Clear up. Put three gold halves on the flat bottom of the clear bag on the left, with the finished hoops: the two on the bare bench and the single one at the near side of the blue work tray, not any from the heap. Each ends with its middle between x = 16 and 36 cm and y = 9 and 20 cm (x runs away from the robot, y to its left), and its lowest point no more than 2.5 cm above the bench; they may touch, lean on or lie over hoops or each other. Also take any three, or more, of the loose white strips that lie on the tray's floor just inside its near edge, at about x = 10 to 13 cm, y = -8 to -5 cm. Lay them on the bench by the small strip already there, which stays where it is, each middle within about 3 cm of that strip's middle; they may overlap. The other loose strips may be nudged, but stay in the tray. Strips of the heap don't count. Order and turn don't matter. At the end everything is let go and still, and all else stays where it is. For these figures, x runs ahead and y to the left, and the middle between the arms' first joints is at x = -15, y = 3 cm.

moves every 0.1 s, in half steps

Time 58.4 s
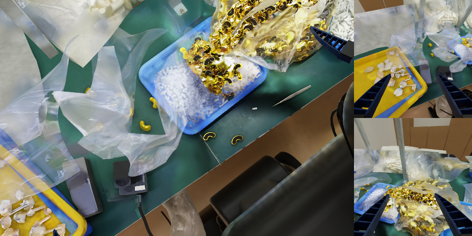C579 R574663340423528558560501580103e644620238 L431664226478557579596498528102e507641157

R500500500506486492460
R498500499510472483460
R502500501512468481460
R500502500512468481473
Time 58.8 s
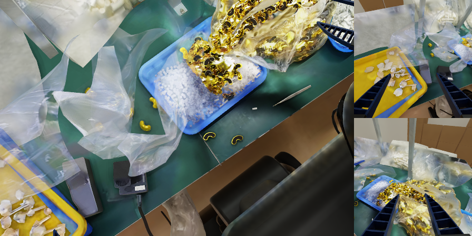C579 R574663339417534544544489589052e649619245 L431664226478557579596498528102e507641157

R500502503513468480486
R502500501514468481500
R502500501508482489500
hold
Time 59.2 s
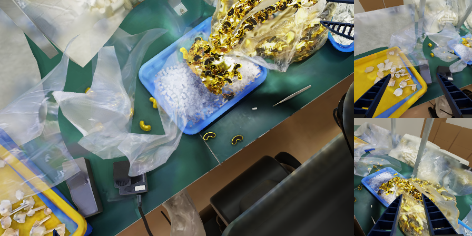C579 R574663339414540533527479594043e653618254 L431664226478557579596498528102e507641157

hold
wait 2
R493502500500496500500e501504508
R478512493499488502500e501516526
R456524485498476503500e498530546
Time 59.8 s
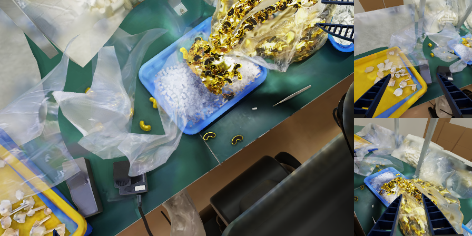C579 R571665338412540527520480596043e653620258 L431664226478557579596498528102e507641157

R438534476499466504500e494542568
R426538469499456504500e488546589
R422544464502448501500e481546606
R426544462504442498500e472542617
